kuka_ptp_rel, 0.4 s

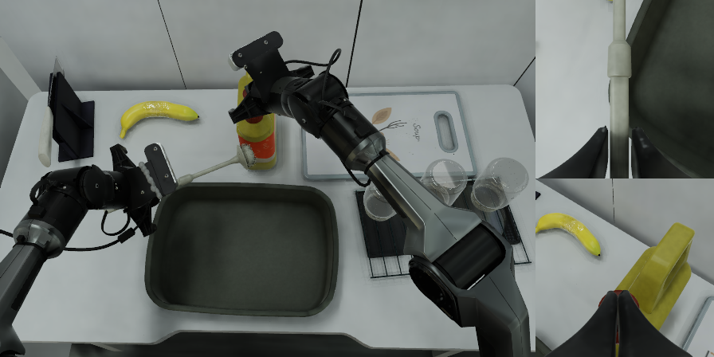R joints 40 125 -123 -2 44 1, 480 71 257, 60 46 -65, 61 -79 0, 0. L joints -4 82 -54 -14 41 72, 333 244 163, 42 -18 -89, -85 -41 -32, 15. Camera -5 0 869, 46 6 -89, 3 -100 -5

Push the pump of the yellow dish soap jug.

R: PTP_REL {A1 -0.11, A2 0.23, A3 0.72, A4 0.43, A5 -0.43, A6 -0.18}
L: PTP_REL {A1 0.39, A2 1.82, A3 -1.78, A4 -0.80, A5 0.04, A6 1.13}
L: GRIP(0.0)
